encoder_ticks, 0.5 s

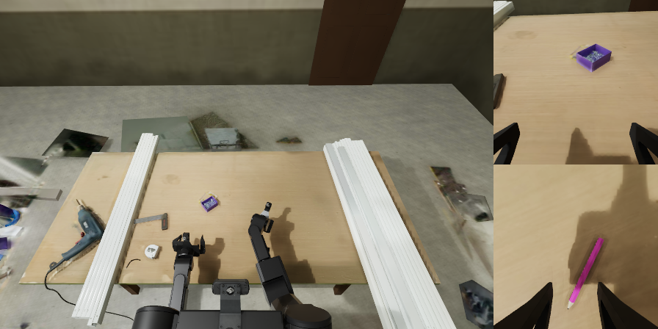R joints -31 -7 17 -67 4 -43 75, 546 -127 46, 40 -18 -90, -42 -91 -1, 40. L joints -3 -6 0 105 4 1 -33, 448 228 104, 93 0 -36, -1 -100 -3, 99. Camera -101 -49 1250, 66 1 -75, 0 -100 -1
1698,1966,2238,1291,2096,1564,2898,40,2010,1981,2049,3242,2098,2056,1675,99

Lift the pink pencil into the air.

1702,1965,2242,1300,2090,1567,2897,42,2006,1980,2050,3242,2099,2055,1680,99
